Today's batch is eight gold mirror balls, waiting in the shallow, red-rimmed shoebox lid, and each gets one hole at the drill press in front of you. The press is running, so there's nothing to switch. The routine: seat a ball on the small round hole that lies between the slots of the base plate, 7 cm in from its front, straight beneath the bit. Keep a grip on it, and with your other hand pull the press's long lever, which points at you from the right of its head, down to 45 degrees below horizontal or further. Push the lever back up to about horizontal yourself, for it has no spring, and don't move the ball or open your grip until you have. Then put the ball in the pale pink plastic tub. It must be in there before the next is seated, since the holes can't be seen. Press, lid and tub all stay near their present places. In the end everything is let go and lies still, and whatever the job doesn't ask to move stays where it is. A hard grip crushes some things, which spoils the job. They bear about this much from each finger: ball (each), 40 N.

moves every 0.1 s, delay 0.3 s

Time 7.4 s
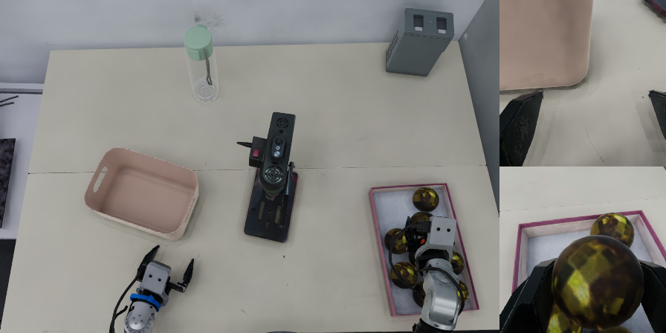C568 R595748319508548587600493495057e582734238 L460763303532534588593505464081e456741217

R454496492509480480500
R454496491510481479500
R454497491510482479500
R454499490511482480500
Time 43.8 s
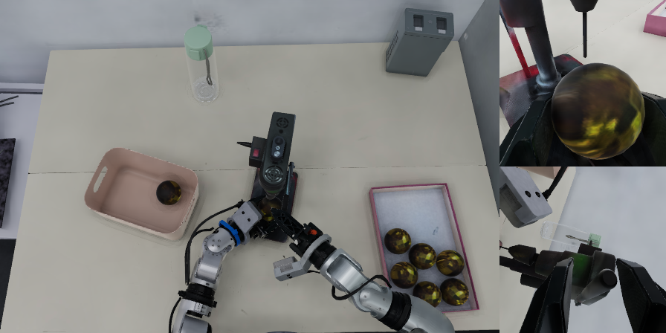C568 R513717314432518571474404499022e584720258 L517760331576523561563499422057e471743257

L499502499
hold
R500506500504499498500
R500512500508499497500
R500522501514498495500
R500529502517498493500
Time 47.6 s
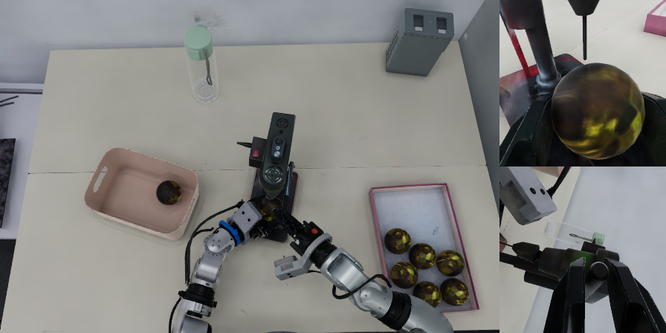C568 R514718314433520571472404501016e584721258 L517760331576523561563500422057e471743257

R498498499
R498498499
R498499499
hold
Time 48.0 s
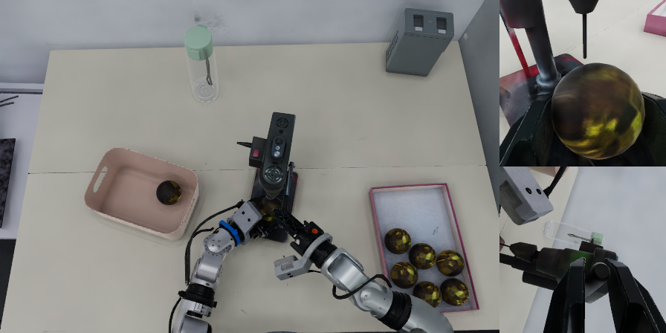C568 R514717314433519571473404501016e584721258 L517760331576523561563500422057e471743257

hold
hold
R509498491500499499540 L493496494
R518496483500499499540 L487491489
R537503481495501502538 L476481482500495502500
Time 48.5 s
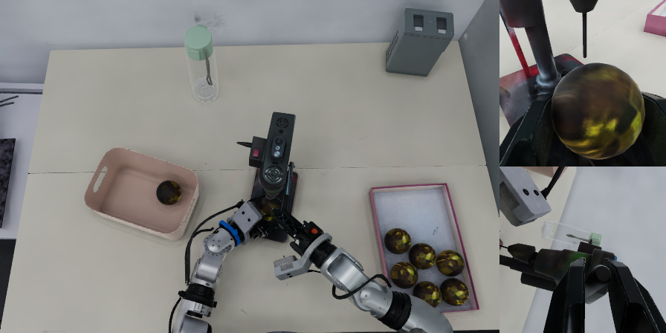C568 R514717314432518571474403500016e585720256 L517760331576523561563500422057e470744256

R547508482492501506519 L468470480501491502500
R556517493487501511507 L465454487504484505500
R558521503484500516500 L467439496507479507500
R564526509481503517500 L467443503509476509500
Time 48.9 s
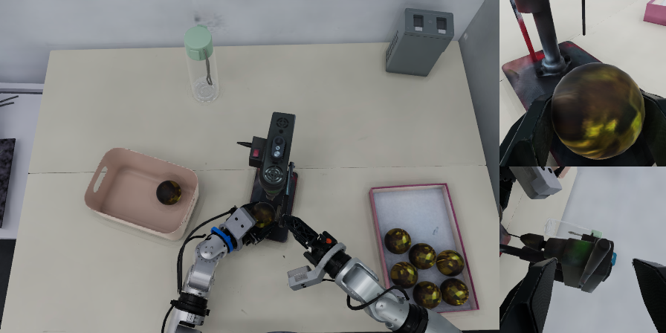C568 R525718308433520571476403505067e591716247 L508760324571531564567500426057e466745252

R568529507480505517500 L464456506509475510500
R568531499479509516500 L461466511510474511500
R568532492478513515500 L459470514511473513500
R564531483478517513500 L456474516509473514500
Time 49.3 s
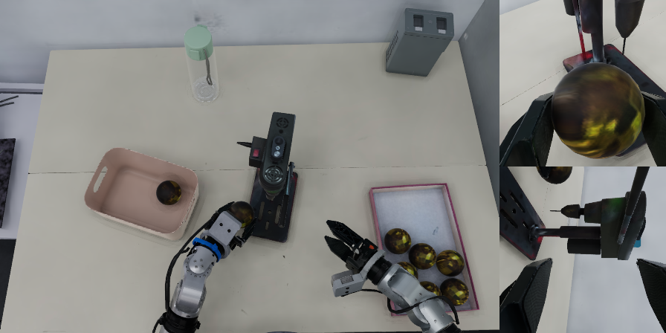C568 R545728307430521568495403524068e596710234 L496745324547535581583513447057e463745249

R560528479480520511500 L455476517508474516500
R555524474482522510500 L447480519503476517500
R552522473483524510500 L438485521499477518500
R545519474486522509500 L430489523495480516500
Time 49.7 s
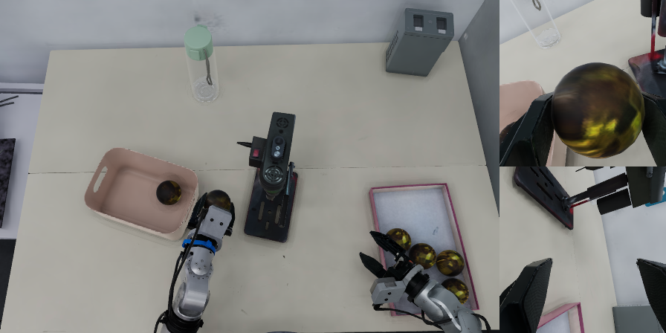C568 R566740300438527574519414547068e596708227 L481738330512532594592532477057e463743253

R541516477488520508500 L428493523492482514500
R531512484491515506500 L426494524490485512500
R523510488493511504500 L427495525489487511500
R515508492495507501500 L440509523486493514500
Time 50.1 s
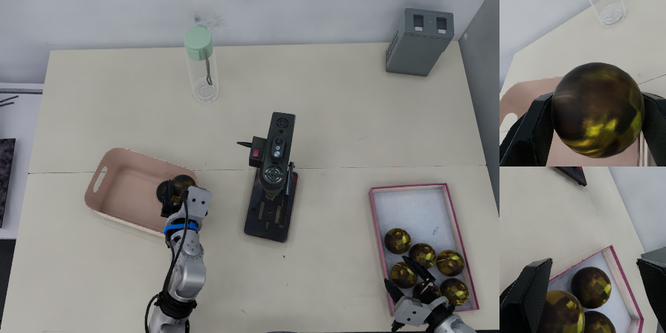C568 R581747290454533582542426553068e595704220 L458737338481538590586552496057e458736261

R510507493496504500500 L453524520482499515500
R508506495496503499500 L471536516482505515500
R508506496496503499500 L483539513484509513500
R508506496496502499500 L491535511489509509500
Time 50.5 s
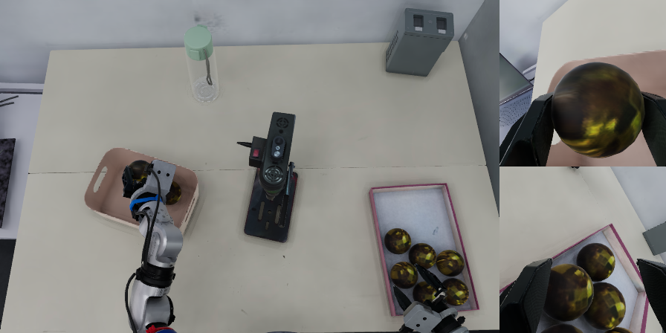C568 R584748288459534584549430552068e595703217 L437742345464550578576565494057e454726267

R507506496496502499500 L495529512493508505500
R505506496497501499500 L497519512497506503500
R503504497 L497514511499504502500
R502503498 L498503509501503501500
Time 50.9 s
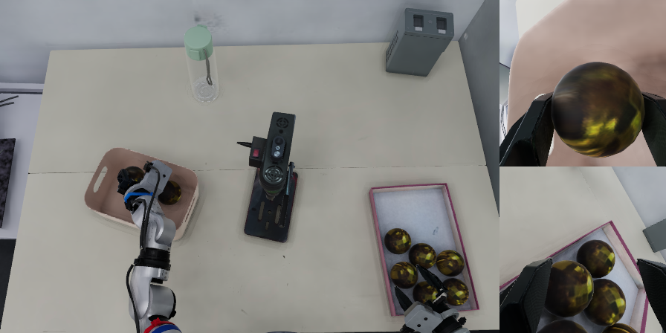C568 R586748287460535585549430552068e595703217 L431758347463560570566570475057e456722271

L499495508502502501500
L500490507503502501500
L501490507503502500500
L503490507504502500500
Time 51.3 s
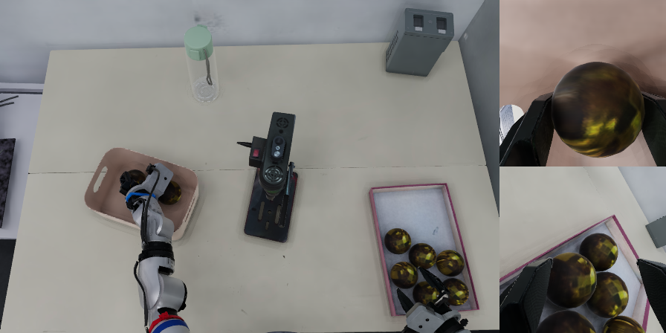C568 R586750286461537584549431553068e595703217 L430764348463563569565570471057e460721274

L503490507503502500500
L502491507503501500500
L501493505
L501497502
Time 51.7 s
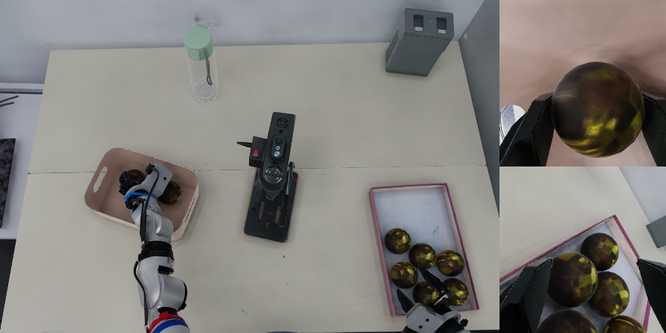C568 R586750286460537584549431553068e595703217 L430763349464562570564571471057e460721275

L501498501
hold
hold
hold
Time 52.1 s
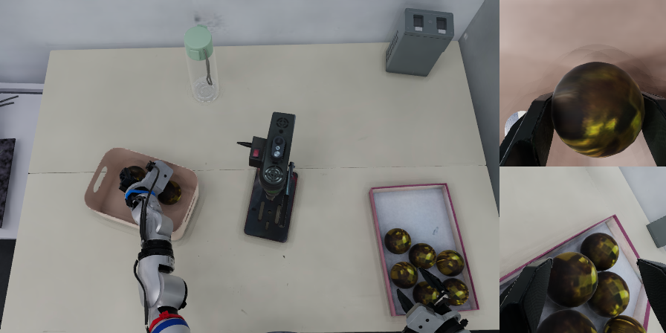C568 R586750286460537584549431553068e595703217 L431761350464561571564571471057e460720275

hold
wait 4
R500503501496500498500 L500500500500500500514
R500506502492500496500 L501500500500500500512
R500512505485501492500 L501500500500500500508
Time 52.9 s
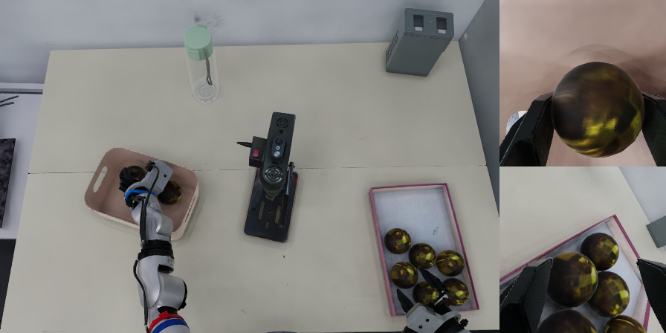C568 R586750286460537584549431553068e595702218 L431761350464561571564571472057e460720275

R499515507481501490500
R500518509478501489500 L502487499503500500500
R501520509478501489500 L503475497505499499500
R503522509481502491500 L509455496511496495500
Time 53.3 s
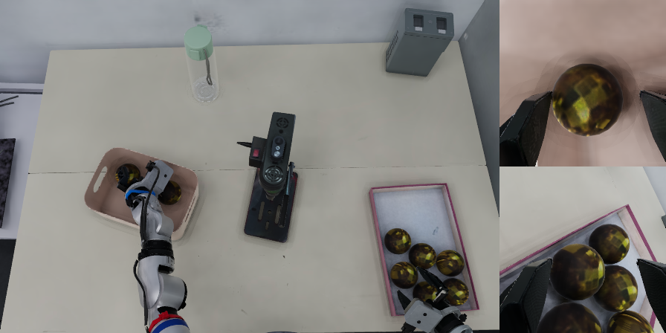C568 R587754288465557574542439567068e596697223 L430761349464560571564571472068e458721273

R504524506484502492500 L515444496516493490500
R505524502487502495500 L515447495518491487500
R505523498489501495500 L512454495518491486500
R504515497493500496500 L507469495514493488500
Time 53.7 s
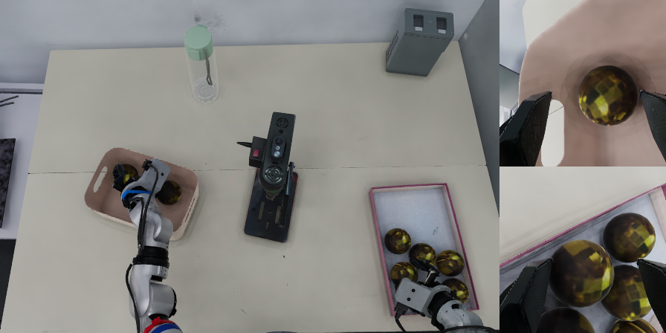C568 R587760293471573562538449577068e596696228 L432746348462552576568572485068e454722270

R505508497496500496500 L505481497509496490500
R503503499 L504492499504499494500
R502500501 L503499500502500496500
R501499502 L504500501
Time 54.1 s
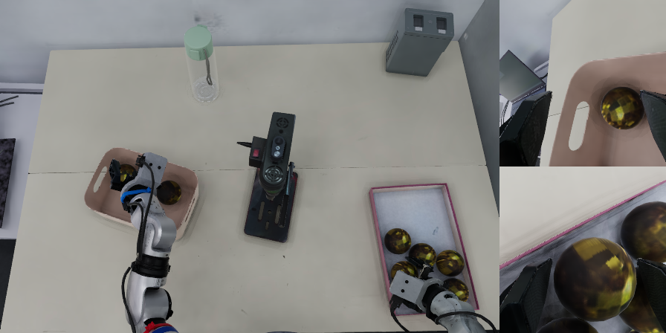C568 R587764292473578556537455581068e597699229 L434735347461545580576565501068e453723269

R501499502 L503501501
R501499502 L504502501
L504502501
L503501500
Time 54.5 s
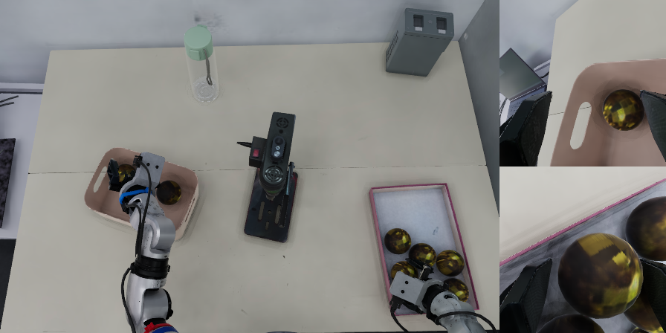C568 R587765292473579555537456582068e597699229 L434735346461545580577564502068e453723268

hold
hold
hold
hold
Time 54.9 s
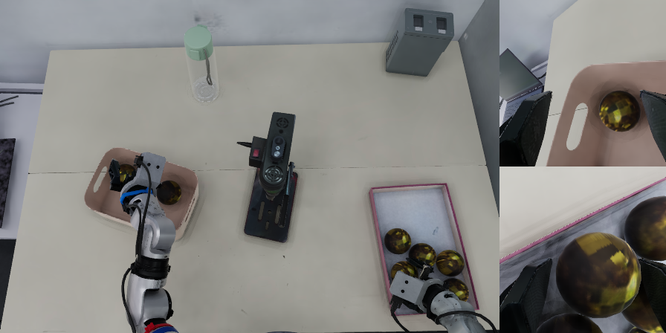C568 R588765292473579555536455582068e597699229 L435735347462545581578563502068e453723268

R500500500501500501494 L500501500500500500513
R500500500501500501494 L500500500500500500513
R500500500500500500487 L500500500500500500508
R500500499500500500487
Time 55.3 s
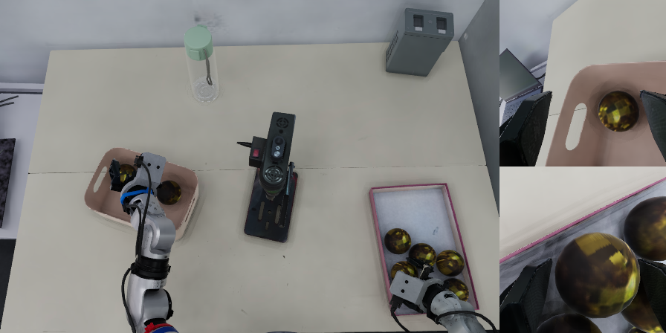C568 R588764292474579555537455581066e597699229 L435735346462545581578562502073e453723268

R500500499500500500490
R501500499500500500492
R500501499499500500494
R500500499499500500494
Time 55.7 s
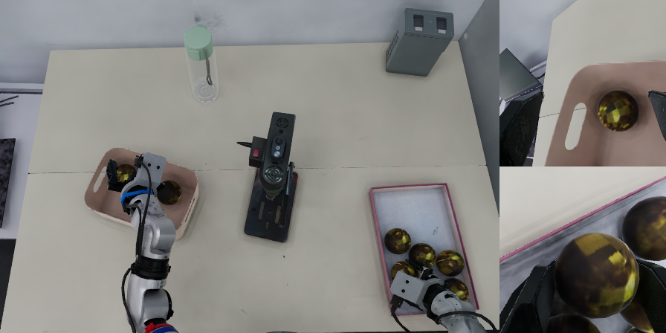C568 R588764292473578556537454581057e597700229 L435735346462545581578562502080e453723268

R500495499504500501504 L506500498502502498500
R500490499508500503500 L512499495504505496500
R498479501516500507500 L521499492507509493500
R495468505523499510500 L528497491510511490500
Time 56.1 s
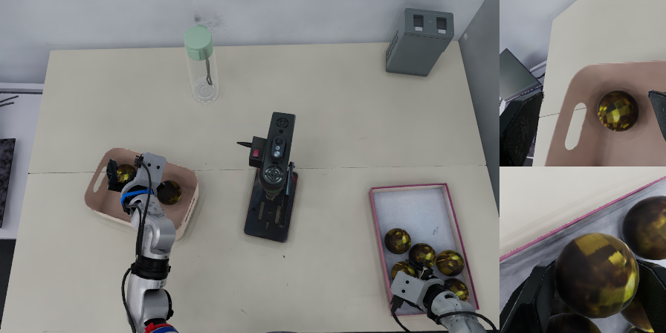C568 R588764291474578556537454581057e596699228 L435735346463545581578562501080e453725267

R489462508528499511500 L533494489511514488500
R481459511531498510500 L537492488512515486500
R469463512531498507500 L538493485511517485500
R458466512531497504500 L540494484510517485500
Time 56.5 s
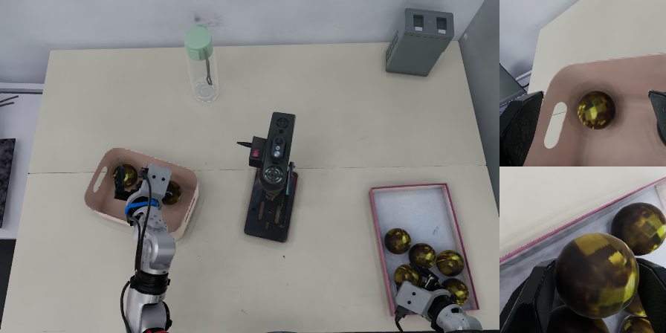C568 R587757291468562572541441569057e596698225 L443737342478542588585553496080e452730261

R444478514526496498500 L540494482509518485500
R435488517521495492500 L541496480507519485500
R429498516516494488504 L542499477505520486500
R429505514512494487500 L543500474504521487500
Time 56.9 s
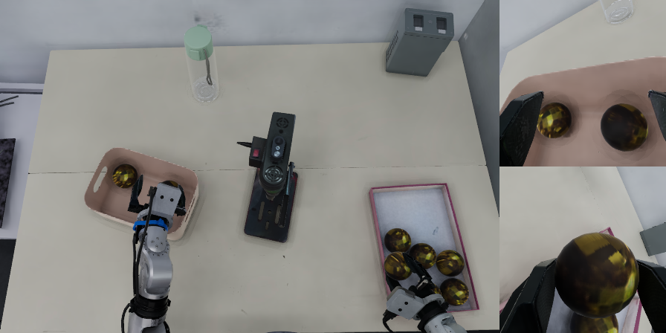C568 R575745297465531588541421544055e595703222 L456737336503535594591537483080e452737253

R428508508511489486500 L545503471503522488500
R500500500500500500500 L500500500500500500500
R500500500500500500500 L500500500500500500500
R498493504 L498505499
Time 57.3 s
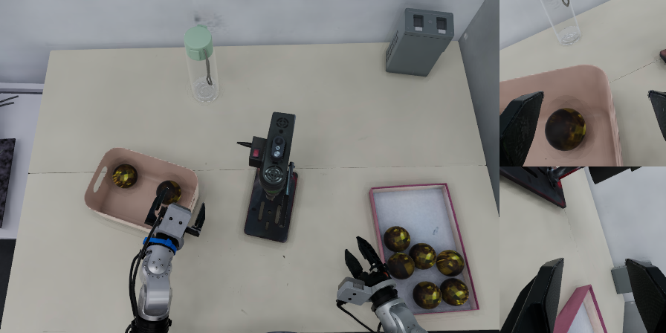C568 R550744305460519589524408531049e594715226 L471738326531529591590523462080e453741245

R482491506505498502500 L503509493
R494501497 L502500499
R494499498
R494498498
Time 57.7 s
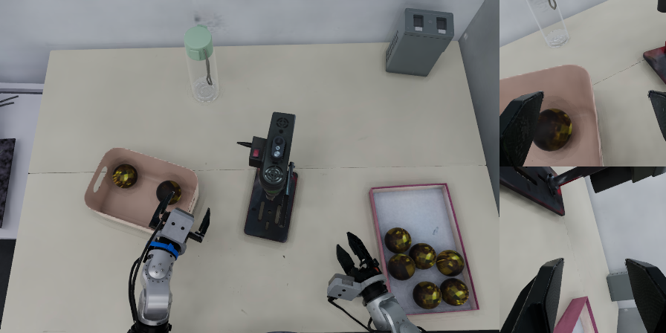C568 R552744306462519590525408530049e594718228 L470738326530529591590523463080e453741244

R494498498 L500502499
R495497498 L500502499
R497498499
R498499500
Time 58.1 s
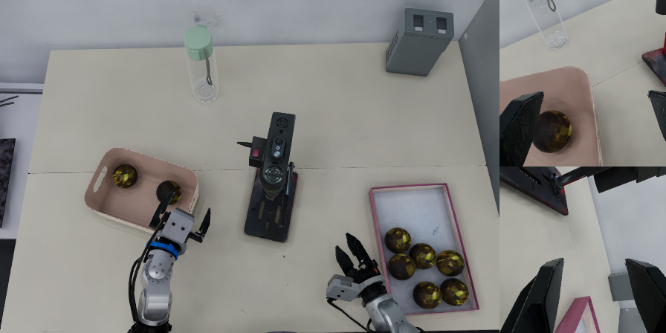C568 R551744306461520590525408531049e594718228 L470738326531529591590523462080e453741244

hold
hold
hold
hold
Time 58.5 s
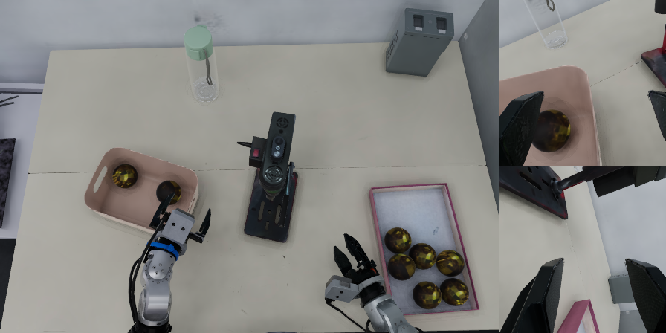C568 R550744306460519590526408531049e593718228 L470738326531529591590523462080e453741244

R504498501498500504519
R507496502495500508519
R515493503490503514511
R521491504486505519500
R523491504484508523500
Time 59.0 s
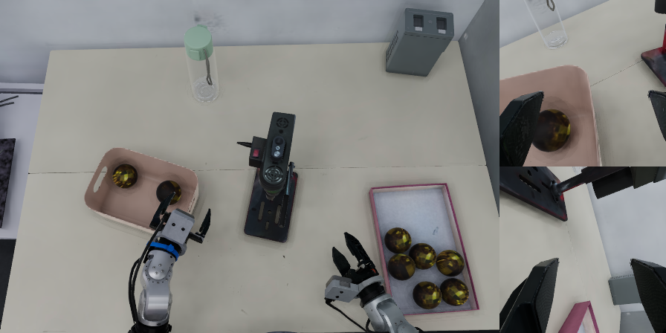C568 R550743306459519589529410532067e594717228 L470738326531529591590523462080e453741244

R524491504485510524500
R523493502486514523500
R523495500487516523500
R521497498488518522500
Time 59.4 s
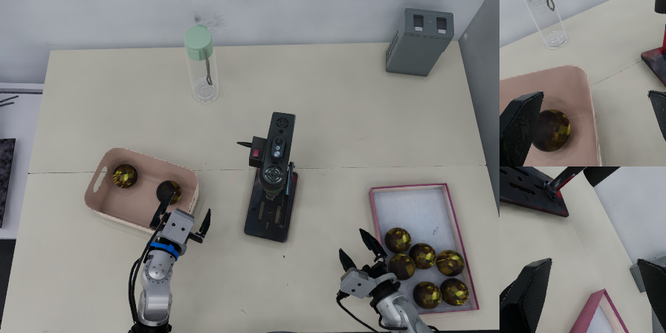C568 R557741306461524589553427544068e595714225 L470738326531529591590523462080e453741244

R520499497489520521500
R518501495491522520500
R517504493492523520500
R517506492493524519500
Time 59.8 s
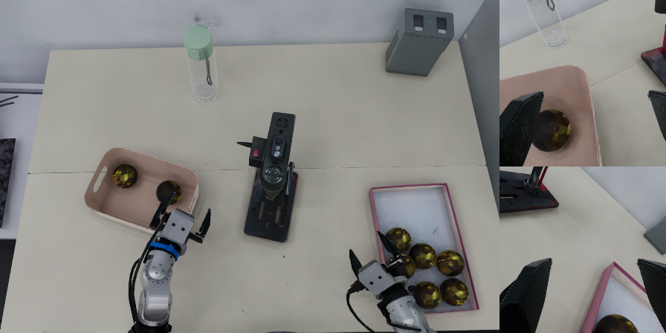C568 R564741305473528592578451538068e594713221 L470738326531529591590523462080e453741244

R517507491494524518500
R516508490495524518500
R515509489496524518500
R515510488497524518500
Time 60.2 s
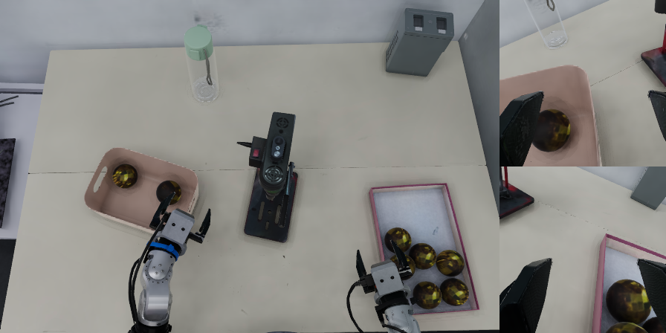C568 R569743302493530595595474515068e592717217 L470738326531529591590523462081e453741244

R514511488497524518500
R513512487498524518500
R513511488499523518500
R512509488501523518500e486515494
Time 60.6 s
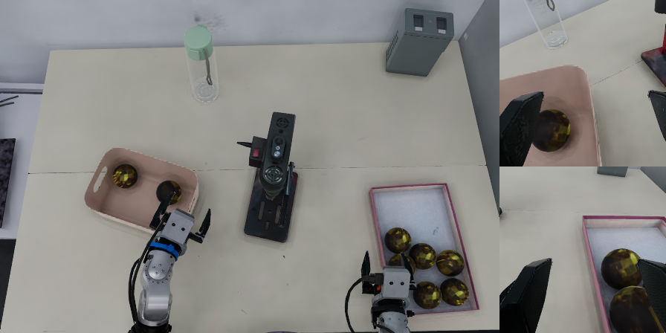C568 R575745299515533593599497486068e587723213 L470738326531529591590523462081e453741244

R512508489502523518500e485514496
R512509488503524518500
R512510488503524518500
R511510489503521515500
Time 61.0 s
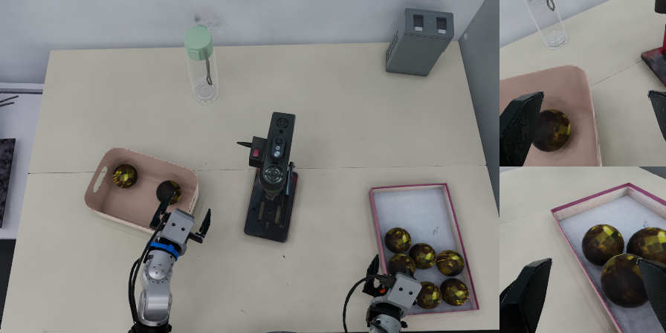C568 R580748295534536587589518457068e581730211 L470738326531529591590523462081e453741244

R509509491503518512500
R506506494502512508500
R504504496501507505500
R501503497500503502500
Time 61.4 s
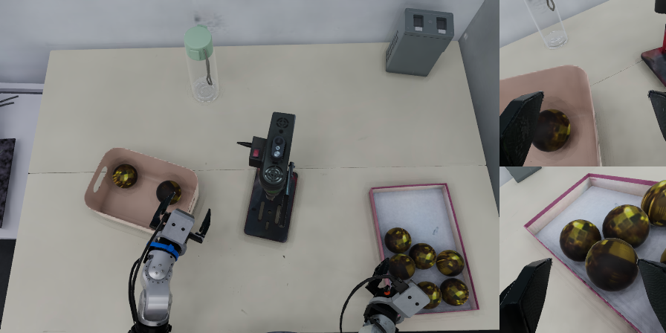C568 R584751291550540577569536437068e574735210 L470738326531529591590523462081e453741244

R500503498
R499503498
R499502499
R498502499
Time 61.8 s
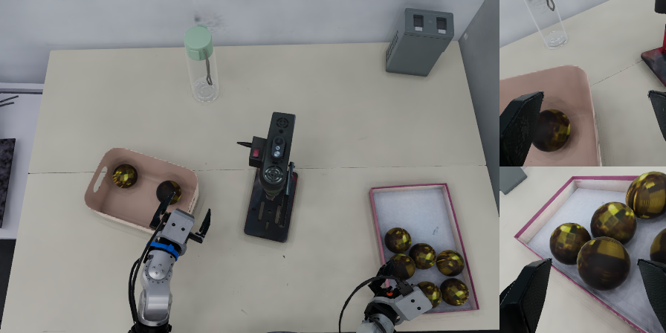C568 R585751290553540575563540434068e572737210 L470738326531529591590523462081e453741244

R498503499
R498502499
hold
hold
